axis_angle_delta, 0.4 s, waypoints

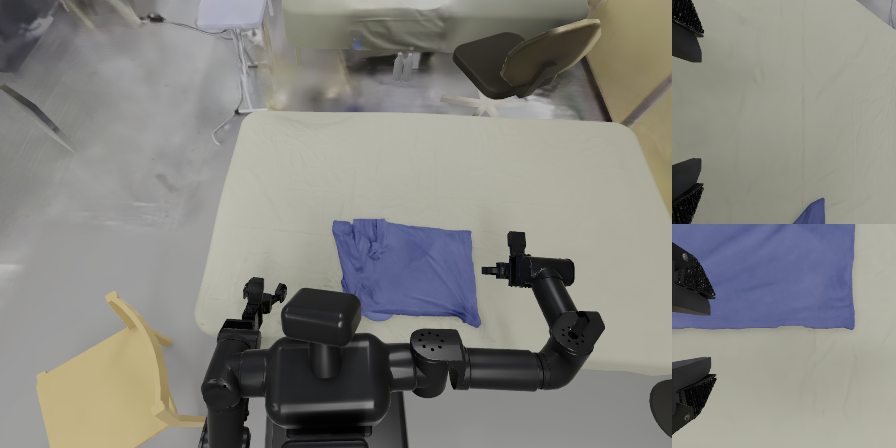R 355 -603 174, 34 -4 -94, -12 -99 0, 37. L 369 233 117, 77 -9 -63, -14 -99 -3, 79. Camera -88 -34 1448, 46 0 -89, -3 -100 -2

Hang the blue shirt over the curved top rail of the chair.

right gripper: 3.8
left position: 4.5 -14.7 -2.2; rotation: -0.06 0.88 0.46 14.9; gripper: 3.8
